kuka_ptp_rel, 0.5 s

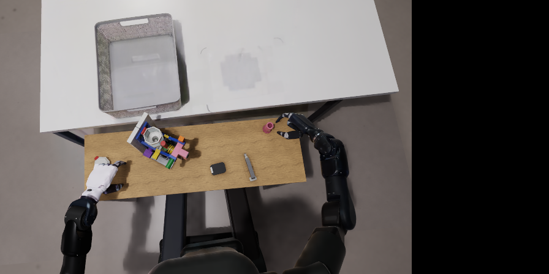R joints -22 -38 8 36 -12 -14 31, 451 -338 -44, 11 91 -39, 99 -12 1, 35, tips -55 87 161, -59 140 173, -48 91 112, -66 101 104, -85 106 97. L joints -2 39 -6 -15 37 -1 -34, 362 258 -4, 8 -38 -92, 94 -27 19, 67, tips -5 81 164, -6 166 169, 13 109 112, 26 107 111, 47 108 113. Camera 208 -24 1061, 22 -3 -97, -16 -99 -1

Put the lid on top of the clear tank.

R: GRIP(40.8)
L: PTP_REL {A1 -6.15, A2 0.87, A3 -7.35, A4 -0.18, A5 17.83, A6 5.98, A7 -7.13}
L: GRIP(73.0)
